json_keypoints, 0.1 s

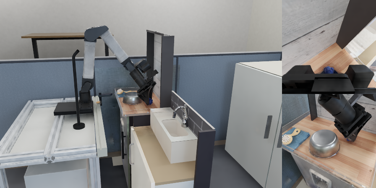R 354 -46 16, 54 -38 -75, -58 -82 0, 36. Camera 60 -1279 486, 19 93 -32, 98 -20 0
{"arm": {"points": [288.4, -0.5, 106.0, 369.7, -23.5, 16.3, 337.4, -69.1, 16.1]}}

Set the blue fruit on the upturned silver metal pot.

{"arm": {"points": [288.8, -7.7, 104.8, 366.2, -40.7, 15.9, 334.8, -78.7, 16.3]}}
